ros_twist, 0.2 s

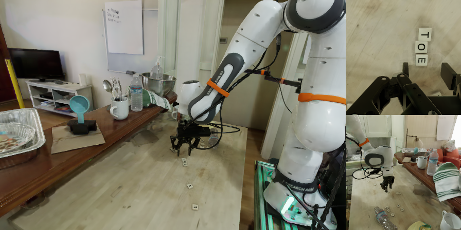R 424 -37 34, 0 0 -100, 84 54 0, 51. Camera 223 631 521, 34 -86 -39, -92 -39 5

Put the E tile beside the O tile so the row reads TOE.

twist: {linear: {x: -0.001, y: -0.001, z: 0.143}, angular: {x: 0.01, y: 0.01, z: 0.00}}
gripper: {position: 0.060}
